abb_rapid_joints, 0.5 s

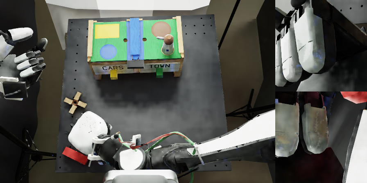R joints -25 -101 49 -90 -43 15, 274 138 23, -36 34 -87, -69 -72 1, 20, tips 39 95 67, 41 49 72, 22 74 4, 36 74 -10, 49 73 -28. L joints 31 -37 77 -68 41 -31, 506 260 216, 82 -52 25, 8 -34 -94, 35, tips 24 -101 84, 23 -39 86, 23 -73 23, 39 -70 12, 57 -68 2. Camera 129 -10 839, 35 4 -94, 0 -100 -5
T_ROB_R: MoveAbsJ [-24.8,-100.8,48.7,-90.1,-43.4,14.8], vmax, fine, tool0;
T_ROB_R: g_MoveTo 20.4;
T_ROB_R: Set_thumb [39.1,95.4,67.1];
T_ROB_R: Set_index [41.1,49.0,72.2];
T_ROB_R: Set_middle [22.2,74.2,4.1];
T_ROB_R: Set_ring [36.3,73.5,-10.4];
T_ROB_R: Set_little [48.7,72.9,-27.9];
T_ROB_L: MoveAbsJ [31.1,-37.1,76.8,-67.8,40.7,-31.2], vmax, fine, tool0;
T_ROB_L: g_MoveTo 35.0;
T_ROB_L: Set_thumb [24.4,-101.1,84.3];
T_ROB_L: Set_index [23.2,-39.3,86.0];
T_ROB_L: Set_middle [23.3,-72.7,22.9];
T_ROB_L: Set_ring [39.5,-70.1,12.5];
T_ROB_L: Set_little [56.8,-67.5,2.1];

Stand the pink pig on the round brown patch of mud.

T_ROB_R: MoveAbsJ [-21.4,-97.0,45.7,-87.8,-41.8,13.5], vmax, fine, tool0;
T_ROB_R: g_MoveTo 0.0;
T_ROB_R: Set_ring [36.2,73.5,-10.5];
T_ROB_L: g_MoveTo 40.3;
T_ROB_L: Set_thumb [24.4,-100.9,84.2];
T_ROB_L: Set_index [23.2,-39.5,85.9];
